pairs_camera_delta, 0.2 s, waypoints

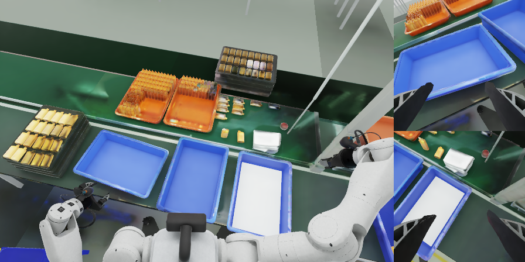R 548 118 944, -16 17 97, 95 -24 20, 82. L -456 276 1083, 25 -21 95, 82 57 -9, 82. Camera 1285, 3 -57 -82

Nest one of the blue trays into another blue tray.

R: position x=+0 y=+0 z=+0 rotation rx=-0.1 ry=+0.0 rz=+0.0 grip=+1 | L: position x=-15 y=-2 z=+35 rotation rx=-1.1 ry=-7.5 rz=+16.7
